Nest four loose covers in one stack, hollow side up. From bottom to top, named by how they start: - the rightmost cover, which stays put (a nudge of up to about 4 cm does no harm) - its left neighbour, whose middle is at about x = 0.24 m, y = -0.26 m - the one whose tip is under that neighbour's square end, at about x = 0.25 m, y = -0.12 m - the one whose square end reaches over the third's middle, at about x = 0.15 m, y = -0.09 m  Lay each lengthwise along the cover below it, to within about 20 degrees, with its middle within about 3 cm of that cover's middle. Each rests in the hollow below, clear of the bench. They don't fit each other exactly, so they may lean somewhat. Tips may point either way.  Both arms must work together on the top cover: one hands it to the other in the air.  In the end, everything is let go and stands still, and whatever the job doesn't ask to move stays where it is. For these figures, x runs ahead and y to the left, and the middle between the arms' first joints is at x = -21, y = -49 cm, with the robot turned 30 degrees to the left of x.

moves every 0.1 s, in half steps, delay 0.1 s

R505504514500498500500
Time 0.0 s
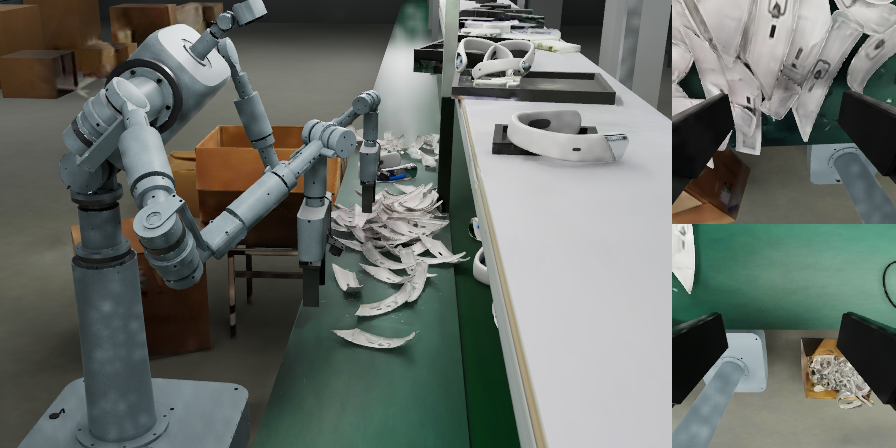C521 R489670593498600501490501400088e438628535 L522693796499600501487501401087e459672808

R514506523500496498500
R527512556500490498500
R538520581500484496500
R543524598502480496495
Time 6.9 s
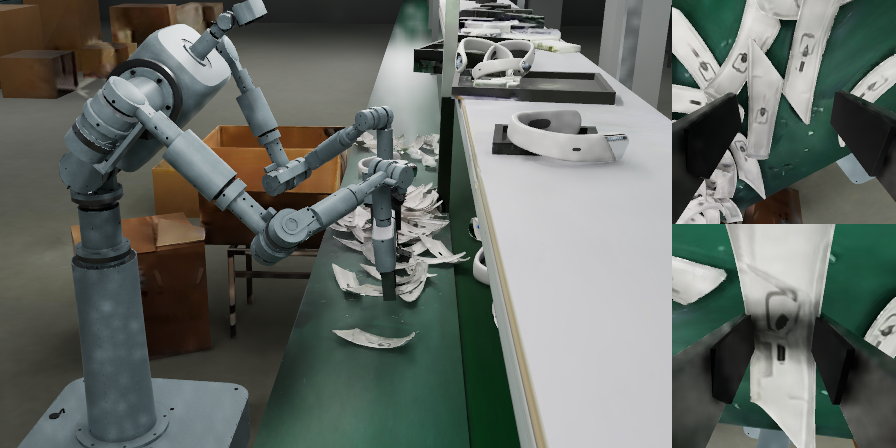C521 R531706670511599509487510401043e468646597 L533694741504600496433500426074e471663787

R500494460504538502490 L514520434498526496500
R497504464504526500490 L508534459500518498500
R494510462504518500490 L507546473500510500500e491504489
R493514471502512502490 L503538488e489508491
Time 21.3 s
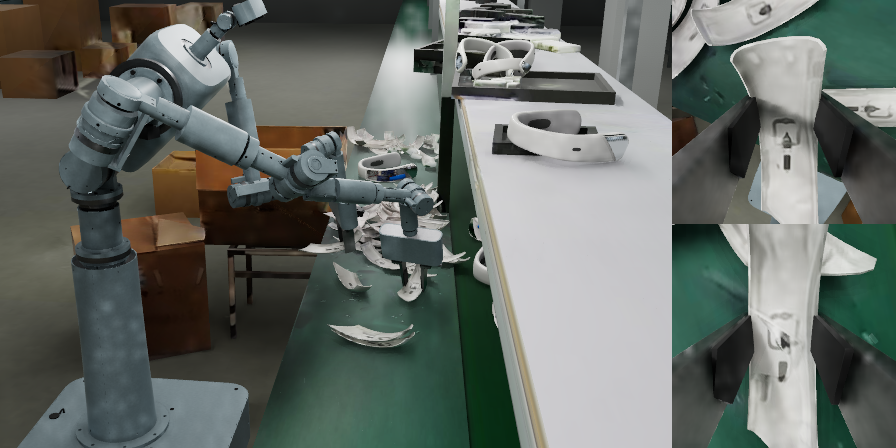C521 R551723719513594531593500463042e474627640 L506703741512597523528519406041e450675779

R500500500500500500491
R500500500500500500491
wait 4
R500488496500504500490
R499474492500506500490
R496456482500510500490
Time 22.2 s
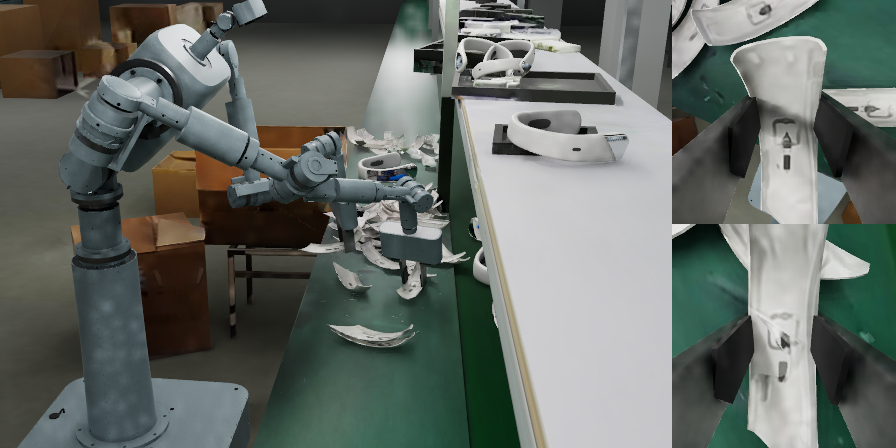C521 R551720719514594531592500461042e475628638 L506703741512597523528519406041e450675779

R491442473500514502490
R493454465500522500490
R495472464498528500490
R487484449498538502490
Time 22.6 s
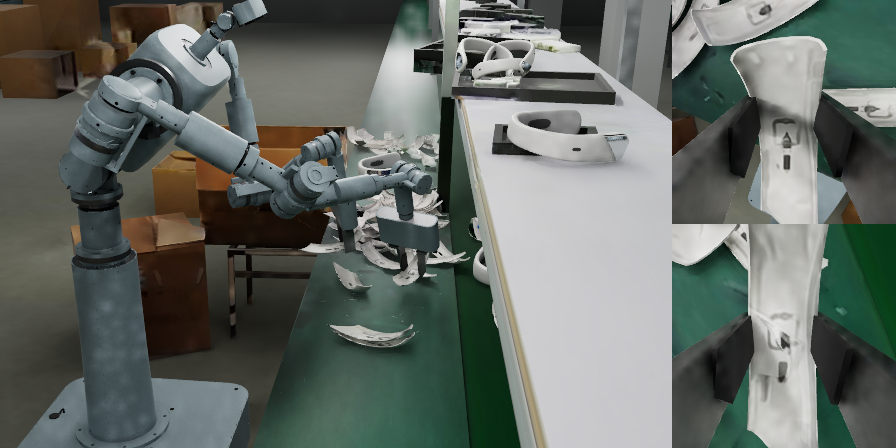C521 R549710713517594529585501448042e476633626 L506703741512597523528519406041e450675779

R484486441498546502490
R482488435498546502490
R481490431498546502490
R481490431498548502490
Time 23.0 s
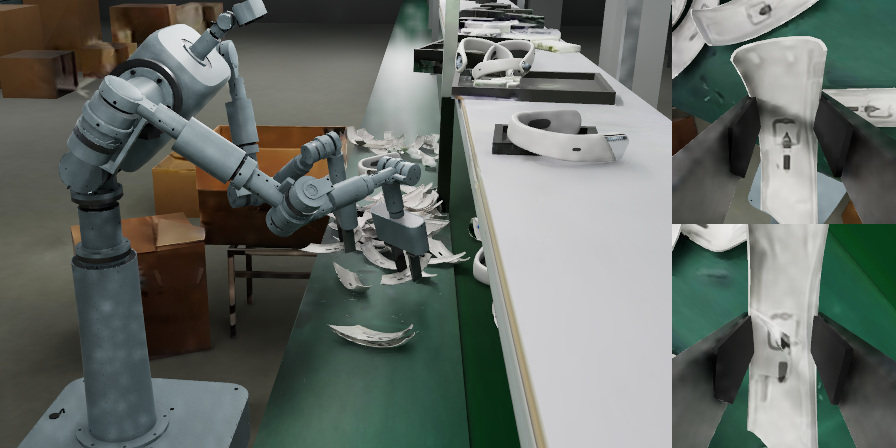C521 R545707700523595521562502422042e474637614 L506703741512597523528519406041e450675779

R481490429498550502490
R481490429498550502490
R480490434498548504490
R480488434498548504490
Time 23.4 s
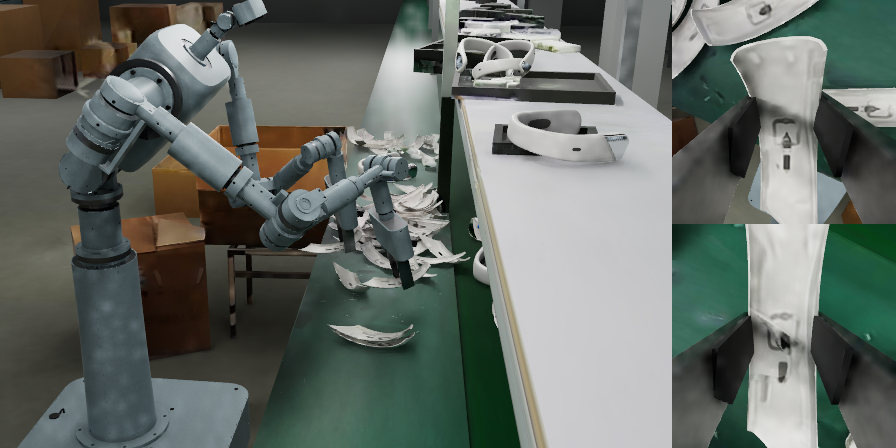C521 R541705685526596509528502404042e472641605 L506703741512597523528519406041e450675779

R482488433498548502490
R482490433498548502490
R482490433498548502490
R483494443498542502490
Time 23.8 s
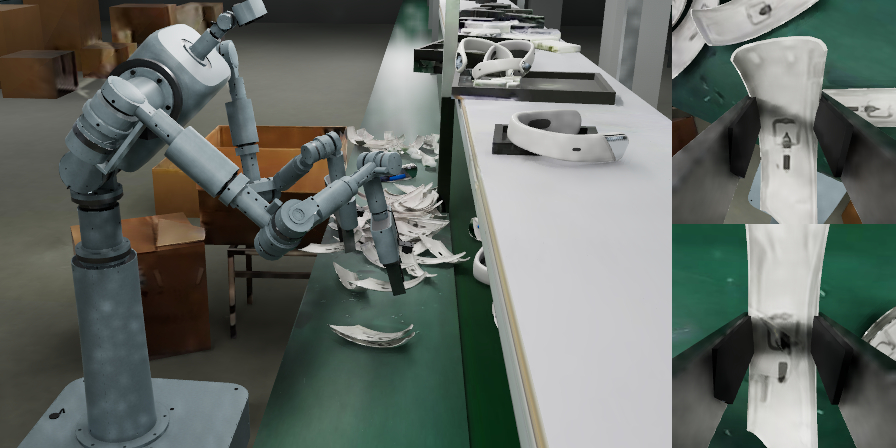C521 R536703670525597498490500400042e470644600 L506703741512597523528519406041e450675779

R486498453500538502490
R486506457500530502490
R486514461500520502490
R489516471500512500490
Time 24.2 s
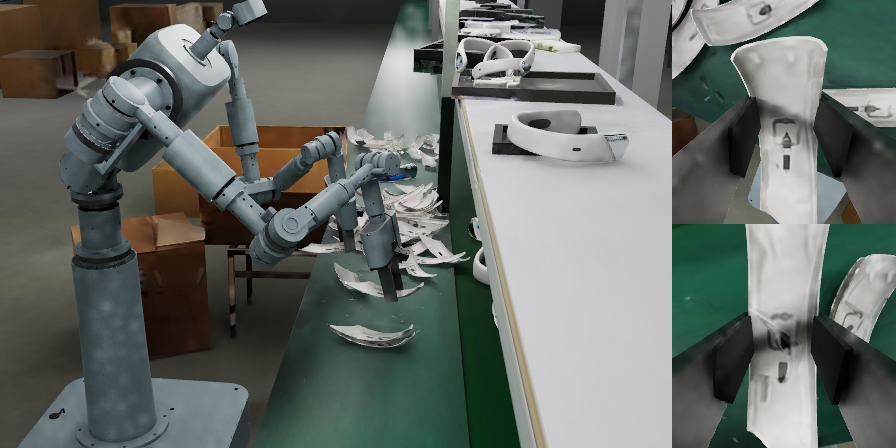C521 R533703659522597491465499406042e468646596 L506703741512597523528519406041e450675779

R494516480500508500490
R497508490
hold
hold
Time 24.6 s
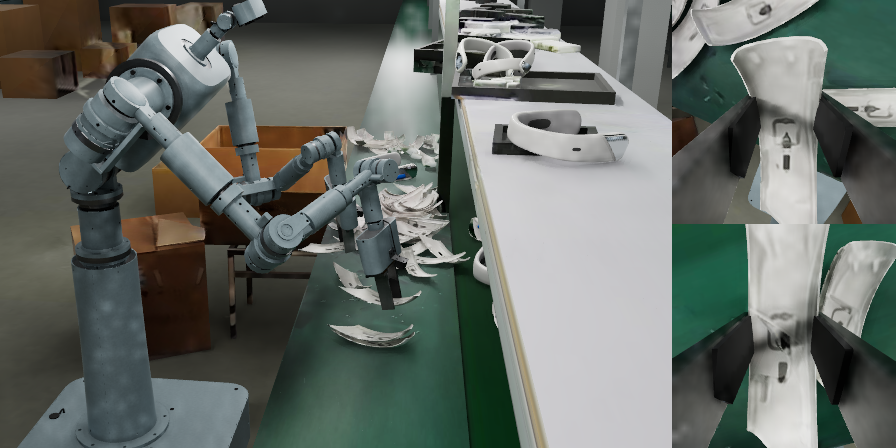C521 R532705656521597490460499408042e466648593 L506703741512597523528519406041e450675779

hold
R493504487
R487508473
R477516448
R467522427
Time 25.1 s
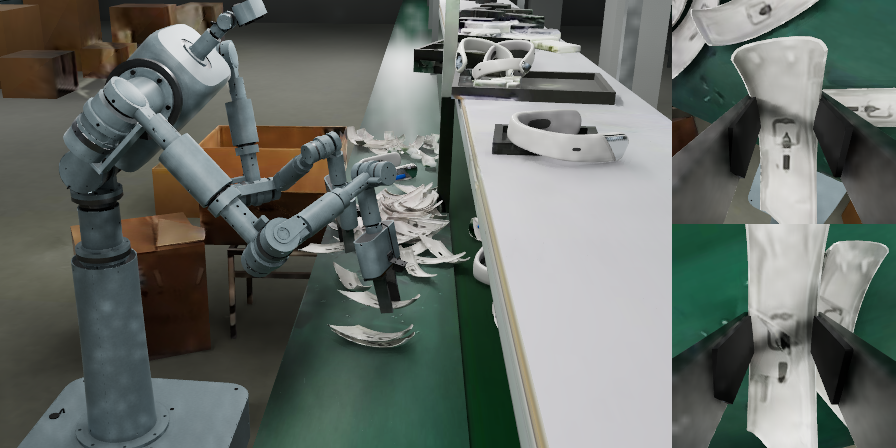C521 R530707651522597490460499408042e464649589 L506703741512597523528519406041e450675779

R472532434502500500490
R477538450
R485536473
R495530490
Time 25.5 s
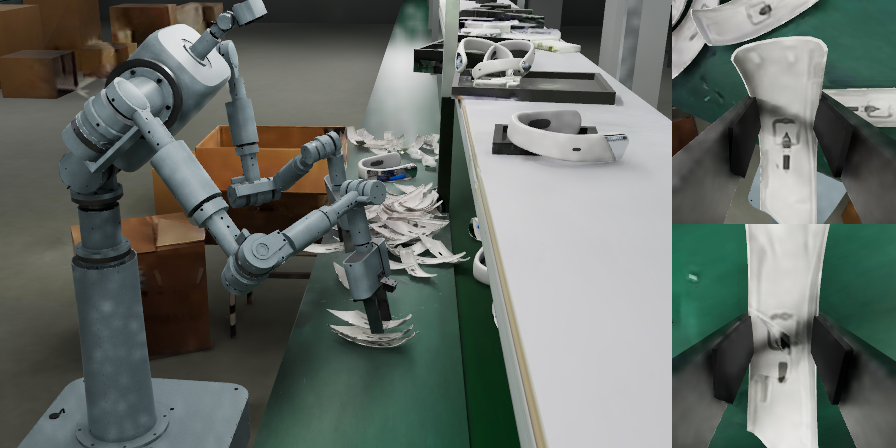C521 R525713640522597491460501408042e457652578 L506703741512597523528519406041e450675779

R498522498
R498516500
R500508500500500500530
R500502500500500500530
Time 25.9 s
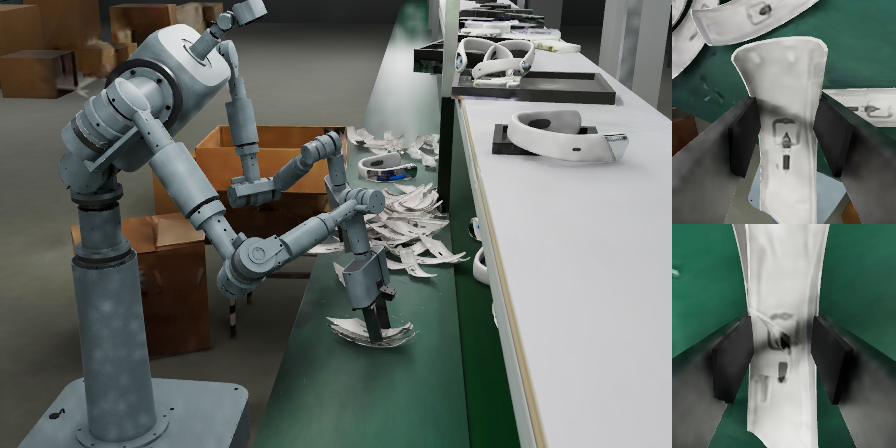C521 R524717639522597491460501408048e455653577 L506703741512597523528519406041e450675779

R500500500500500500517
hold
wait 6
R500486500500496500500 L502500496
R500472500500494498500 L503500492498498500490
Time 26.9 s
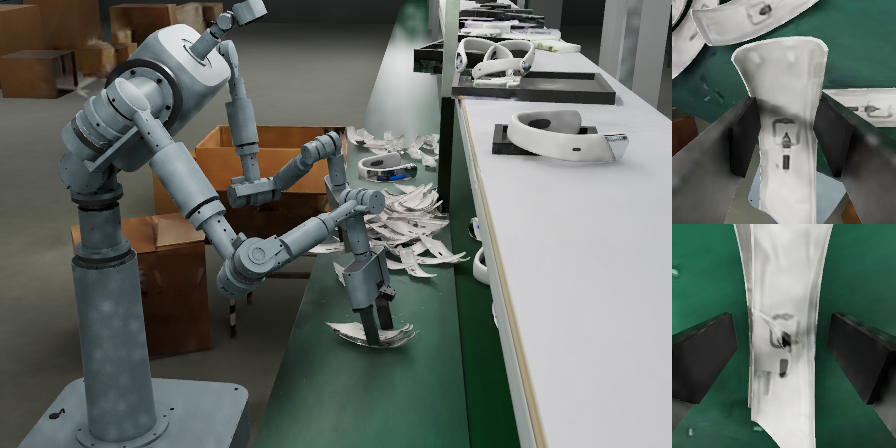C521 R524717639522597491460501408072e455653577 L506703741512596523528519406041e451675778

R495446513497486494500 L506500481498496500490
R488426525497478492500 L509500471498496502490e521488490
R469434557499472488500 L512500461496494502490e527484485
R452450583499468486500 L518498454496492500490
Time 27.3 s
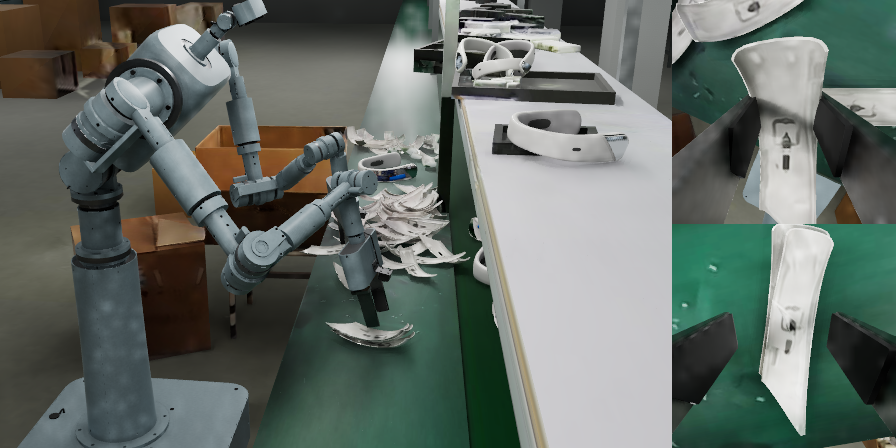C521 R522705643528596493472501404072e457650576 L508703736511597522531518406041e453673776

R445462594499466488500 L517500448496492500490
R445464596497466488500 L519500444494490501490
R443464598497468488500 L519500446494492501490e526476473
R443462598499468488500 L515500450496492500490e530476481
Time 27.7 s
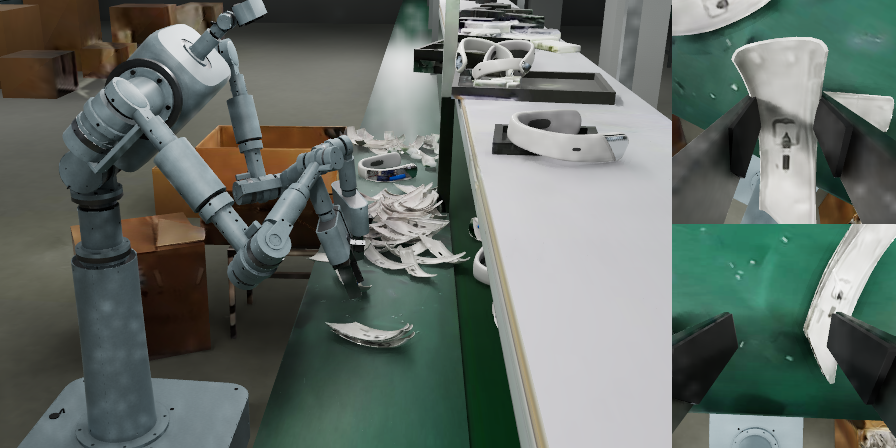C521 R510697663537593499497500400072e460650583 L511703725509598519537514408041e456669769

R445464596499466488500 L515498462498494500490
R445464598499466488500 L513498465496496500490
R445466594499470488500 L509500473498496500490
R443464596499468488500e527480568 L508500479498496502490e522484498
